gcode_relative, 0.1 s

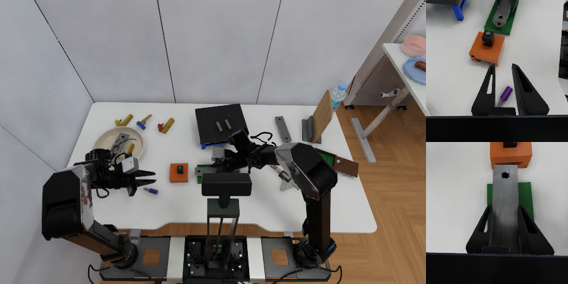R 270 15 48, -2 77 -64, 100 1 -2, 34. L 218 228 99, 27 -84 -47, -95 -31 0, 25. Camera -133 22 853, 56 -1 -83, 0 -100 1

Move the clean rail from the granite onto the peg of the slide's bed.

T1 G91 G1 X0.6 Y0.1 Z-2.6 A0.0 B0.0 C0.7 S0.0
T2 G91 G1 X0.0 Y0.0 Z0.0 A0.0 B0.0 C0.0 S26.4
